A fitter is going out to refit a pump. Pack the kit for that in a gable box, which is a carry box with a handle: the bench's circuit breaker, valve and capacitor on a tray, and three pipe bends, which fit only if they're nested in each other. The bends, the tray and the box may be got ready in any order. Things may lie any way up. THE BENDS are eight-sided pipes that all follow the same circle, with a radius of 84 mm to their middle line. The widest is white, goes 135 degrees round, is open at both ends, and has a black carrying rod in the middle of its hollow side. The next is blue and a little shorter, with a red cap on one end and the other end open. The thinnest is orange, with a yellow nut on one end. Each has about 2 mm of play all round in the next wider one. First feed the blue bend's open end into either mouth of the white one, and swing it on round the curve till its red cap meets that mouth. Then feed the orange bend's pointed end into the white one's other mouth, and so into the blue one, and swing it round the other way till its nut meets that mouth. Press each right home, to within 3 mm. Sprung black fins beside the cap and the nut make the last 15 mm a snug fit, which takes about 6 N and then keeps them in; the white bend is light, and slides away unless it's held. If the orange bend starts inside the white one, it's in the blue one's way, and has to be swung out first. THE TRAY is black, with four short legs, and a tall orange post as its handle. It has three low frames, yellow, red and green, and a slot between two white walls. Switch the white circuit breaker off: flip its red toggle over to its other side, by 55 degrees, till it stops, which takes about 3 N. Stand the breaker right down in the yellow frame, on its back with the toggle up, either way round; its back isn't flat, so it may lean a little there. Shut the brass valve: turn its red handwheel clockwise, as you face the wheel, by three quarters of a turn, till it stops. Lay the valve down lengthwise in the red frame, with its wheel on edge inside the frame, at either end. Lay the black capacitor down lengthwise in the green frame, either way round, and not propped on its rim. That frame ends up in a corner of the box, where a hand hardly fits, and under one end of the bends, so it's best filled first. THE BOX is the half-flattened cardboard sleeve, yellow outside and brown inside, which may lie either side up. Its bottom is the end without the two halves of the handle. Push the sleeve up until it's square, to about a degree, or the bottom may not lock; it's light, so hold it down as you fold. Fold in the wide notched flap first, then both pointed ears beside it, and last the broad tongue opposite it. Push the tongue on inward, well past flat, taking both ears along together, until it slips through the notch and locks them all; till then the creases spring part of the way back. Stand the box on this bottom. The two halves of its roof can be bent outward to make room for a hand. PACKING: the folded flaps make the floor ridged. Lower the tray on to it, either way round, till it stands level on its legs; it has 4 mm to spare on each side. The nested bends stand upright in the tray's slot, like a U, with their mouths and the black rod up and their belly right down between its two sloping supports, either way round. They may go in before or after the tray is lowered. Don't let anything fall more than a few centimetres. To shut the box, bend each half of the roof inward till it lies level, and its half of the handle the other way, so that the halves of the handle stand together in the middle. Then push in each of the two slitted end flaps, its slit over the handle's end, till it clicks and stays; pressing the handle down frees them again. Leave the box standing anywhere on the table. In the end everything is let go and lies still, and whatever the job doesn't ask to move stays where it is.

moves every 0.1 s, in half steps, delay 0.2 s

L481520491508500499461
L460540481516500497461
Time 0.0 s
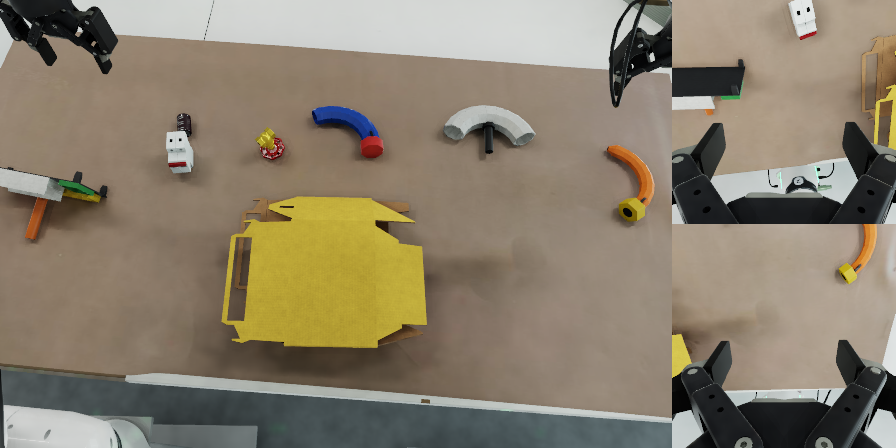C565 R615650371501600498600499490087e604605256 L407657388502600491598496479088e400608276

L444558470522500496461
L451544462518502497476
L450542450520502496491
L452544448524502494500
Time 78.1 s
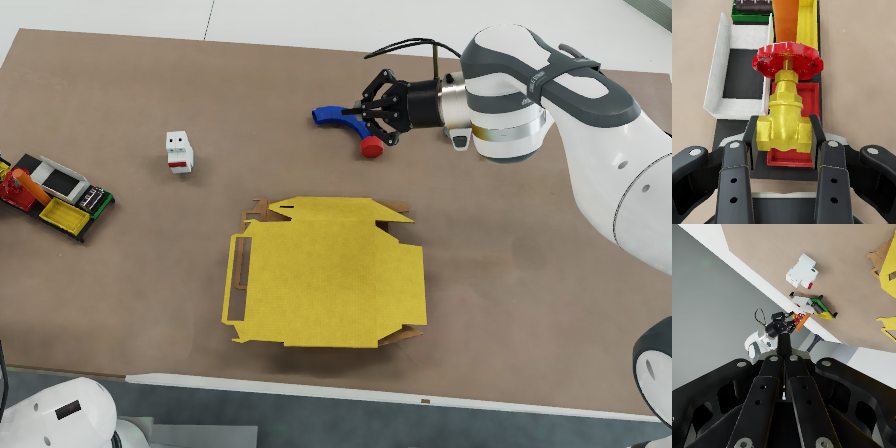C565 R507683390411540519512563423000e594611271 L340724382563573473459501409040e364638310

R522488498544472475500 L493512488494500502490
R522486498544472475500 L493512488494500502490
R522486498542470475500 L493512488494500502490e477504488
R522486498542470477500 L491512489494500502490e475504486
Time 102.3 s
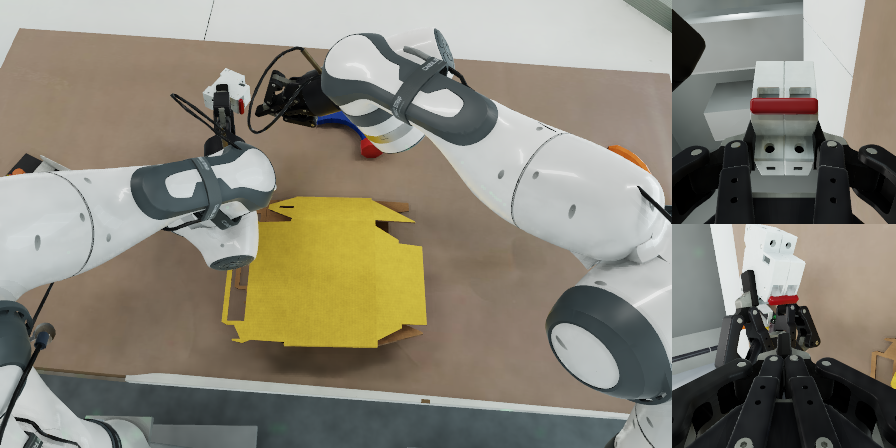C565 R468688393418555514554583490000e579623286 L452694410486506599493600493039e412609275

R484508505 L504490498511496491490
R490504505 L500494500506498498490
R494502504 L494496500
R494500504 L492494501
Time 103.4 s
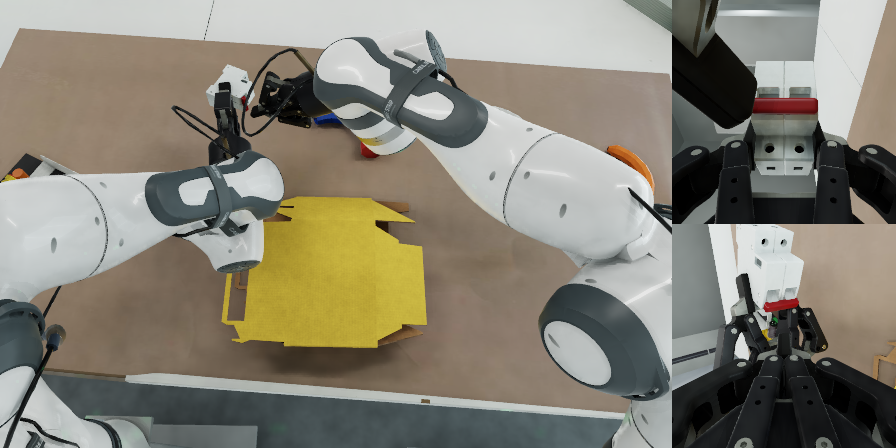C565 R466689394418556514555583490000e578624287 L453693410486500599501600500039e414609276

L494498500
L494498500
L494498500
L494498500
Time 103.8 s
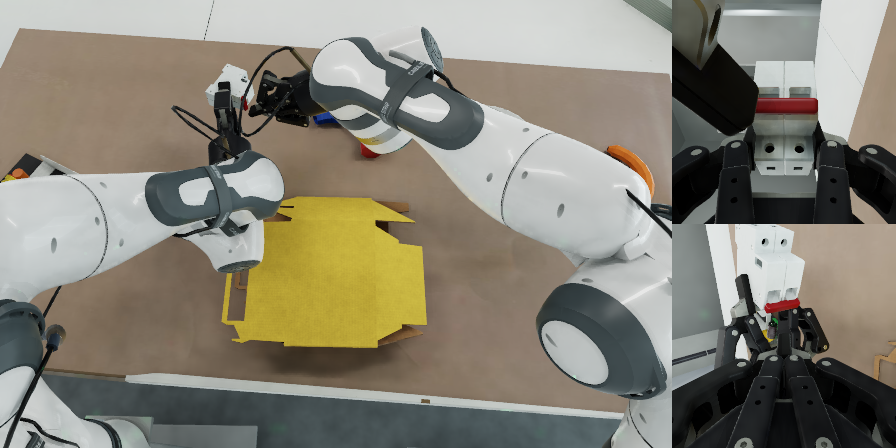C565 R465689394419557514556582489000e577624288 L453692410486500599501600500039e414609276

L494500500
L496498498
hold
hold
hold
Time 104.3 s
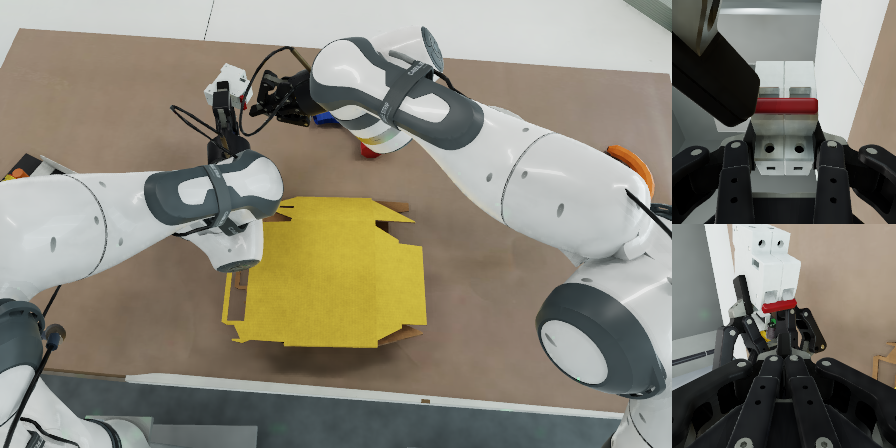C565 R466689394419557514556582489000e577624288 L453692410485500599501600500039e414609276

hold
R492506501
R484512503498502498500
R478516506
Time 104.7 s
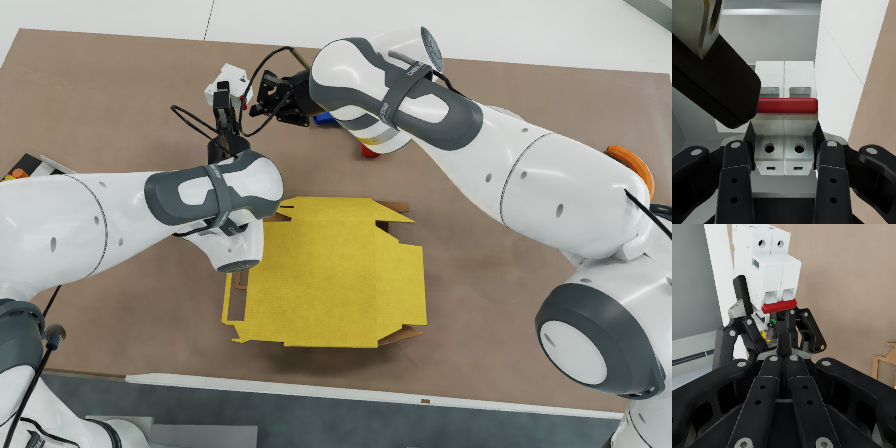C565 R466689394419557514556582489000e577625288 L453692410485500599500600500039e414609276

R475518510
R473520512500502500500
R473520514498504498500
R481514511
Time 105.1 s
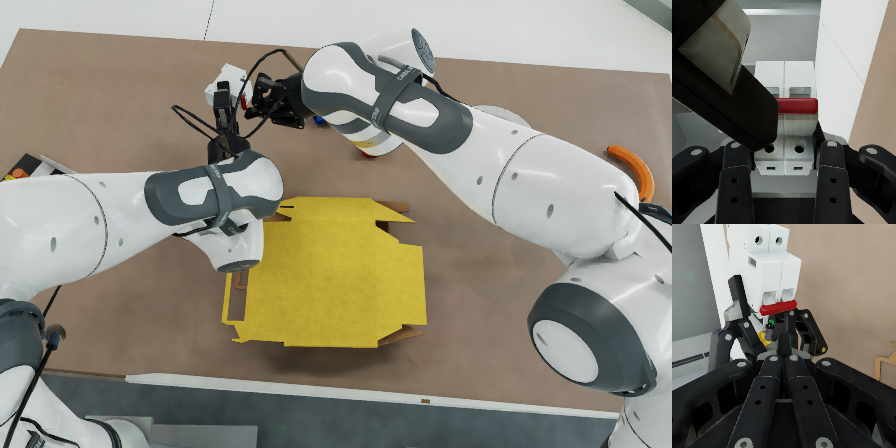C565 R463691394420558514557581488000e575626289 L453692410485500599500600500039e414609276

R489506509
R497500510
R505498516
R509498517
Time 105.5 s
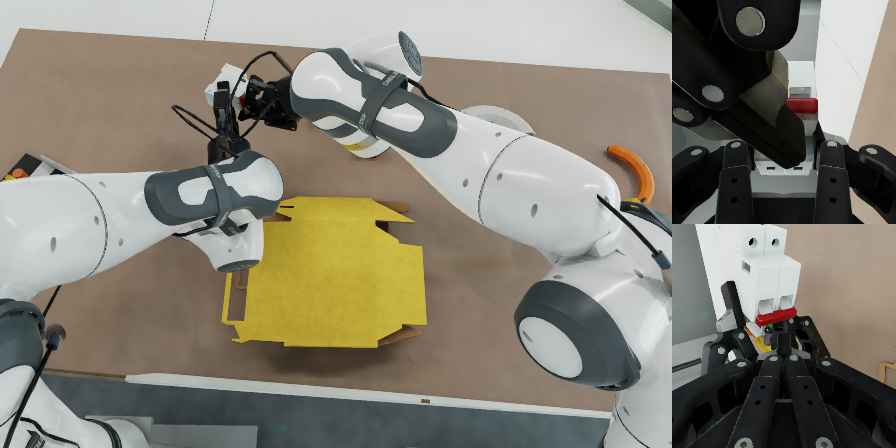C565 R460693396421559515558580487000e573628290 L453692410485500599500600500039e414609276

R509500517
R509502517
R507502517
R512502523
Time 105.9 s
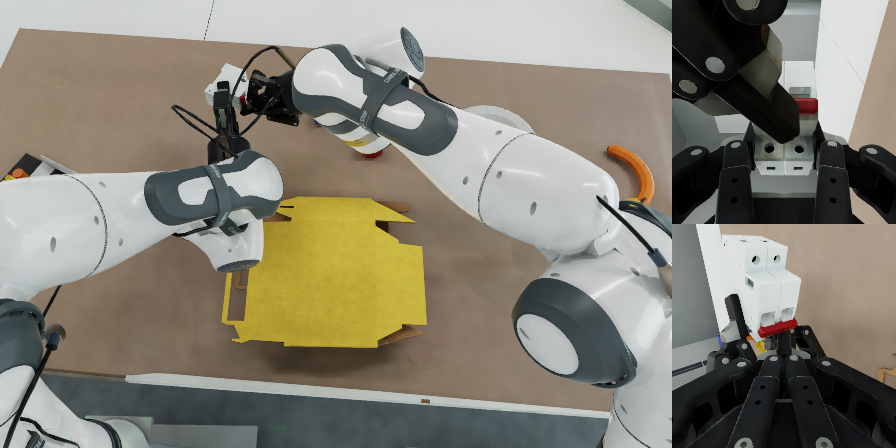C565 R461693398421559516558581487000e573629291 L453692410485500599500600500039e414609276

R512502527 L502500496
R512502531 L504502496
R510502531 L506502496
R508502521 L504504496
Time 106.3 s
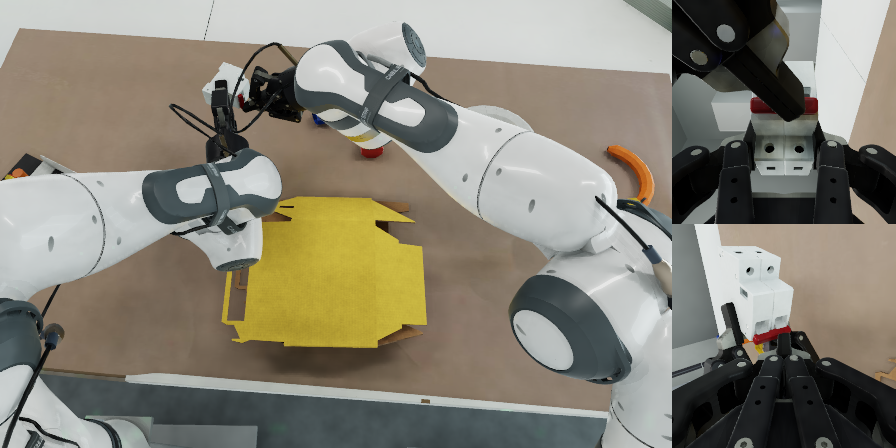C565 R462693401421560516558580487000e573630292 L452692410485500599500600500039e413609276

R505500518 L502504498
R503498516 L502504498
R503498514 L500504498
R505498514 L498504498
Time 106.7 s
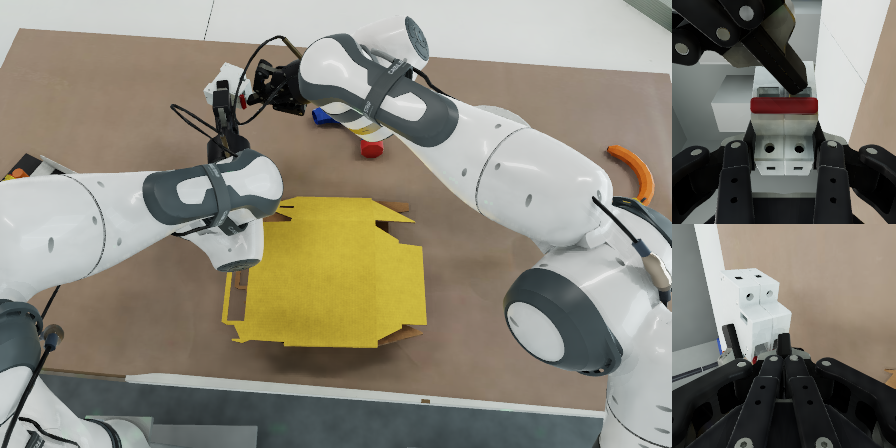C565 R463693405422560517558580487000e573632294 L453692410485500599500600500039e413609276

R507498517 L500504498
R507498517 L500504498
R505498512 L500504498
R503498508 L500504498
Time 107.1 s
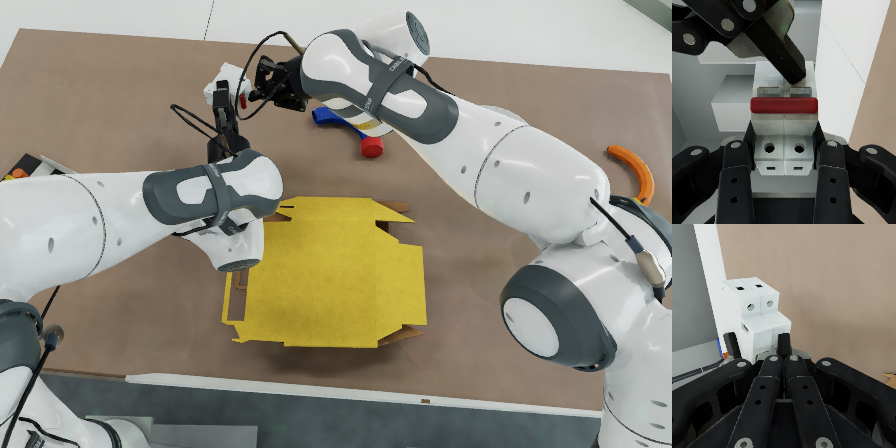C565 R464693407422560517558580487000e573634295 L453692410485500599500600500039e413609276

L500504498
L500504498
L502504498
hold
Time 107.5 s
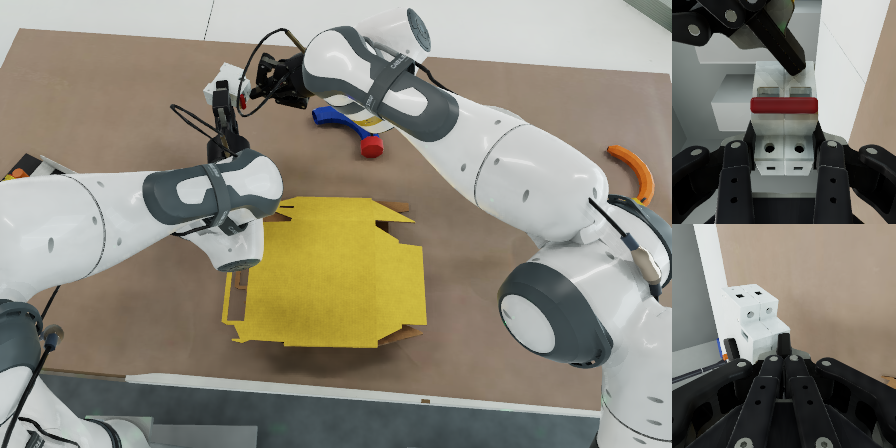C565 R464694408422560516558580487000e573635296 L452692410485500599500600500039e413609276

hold
hold
hold
R498500496
